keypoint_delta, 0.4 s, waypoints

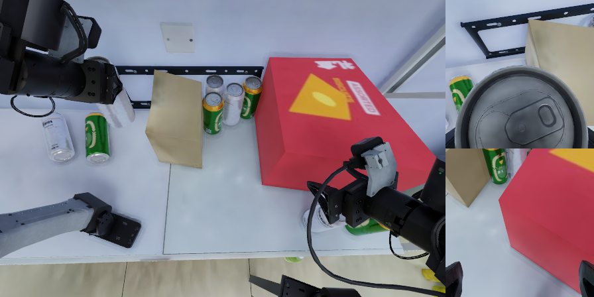R 237 402 147, -36 64 68, 88 0 47, 91. L -221 351 312, 9 78 62, 99 -1 -13, 67. Camera 693, 5 89 45, 100 -6 0

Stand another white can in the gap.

R553566417537522525568525465 L629465524512463514601463528
